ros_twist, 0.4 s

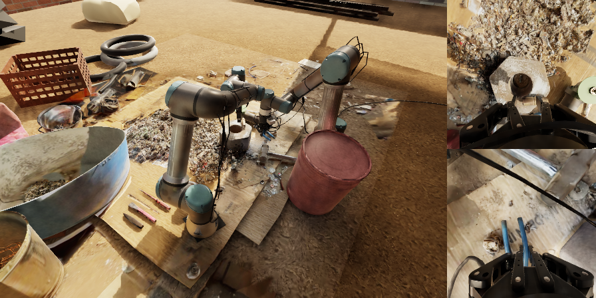R 340 -224 12, -1 0 -100, 18 98 0, 16. L 408 -70 165, -4 -5 -100, 79 -62 0, 51. Camera -548 702 1042, 60 -41 -68, -56 -83 0

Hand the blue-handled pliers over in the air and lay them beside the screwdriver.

right_twist: {linear: {x: 0.001, y: 0.001, z: 0.043}, angular: {x: -0.01, y: -0.01, z: 0.00}}
right_gripper: {position: 0.000}
left_twist: {linear: {x: 0.004, y: -0.042, z: 0.014}, angular: {x: -0.07, y: 0.07, z: -0.04}}
left_gripper: {position: 0.052}
